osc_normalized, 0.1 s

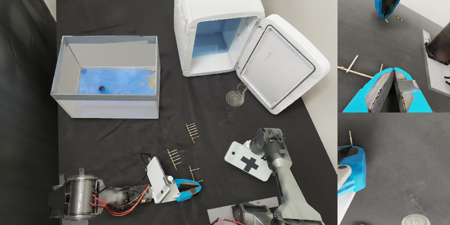R 216 -339 20, 0 -1 -100, 47 88 -1, 1. L 82 -148 19, 23 -89 -40, -83 -39 40, 0. Camera 20 -30 968, 36 1 -93, 7 -100 1

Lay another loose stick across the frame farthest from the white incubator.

[-0.029, 0.072, 0.011, 0.007, -0.014, -0.080, 1.00, 0.000, 0.000, 0.000, 0.000, 0.000, 0.000, 1.00]
